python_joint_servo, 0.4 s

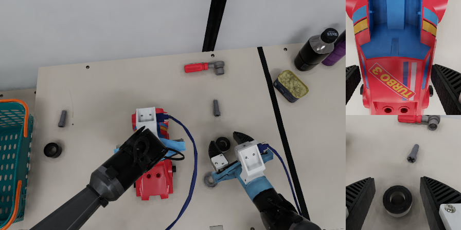R joints 14 83 -8 -1 -43 0, 309 -204 53, 84 23 -49, 26 -96 0, 60. L joints -51 111 -89 11 67 -52, 304 5 71, 19 3 -98, -1 -100 -3, 93. Camera 169 -44 723, 33 -3 -94, -11 -99 -1
right.servo_j([0.248, 1.456, -0.132, -0.022, -0.745, 0.000])
right.gripper.move(0.060)
left.servo_j([-0.886, 1.938, -1.558, 0.190, 1.164, -0.910])
left.gripper.move(0.093)

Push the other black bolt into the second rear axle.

left.servo_j([-0.881, 1.945, -1.561, 0.172, 1.156, -0.909])
left.gripper.move(0.054)
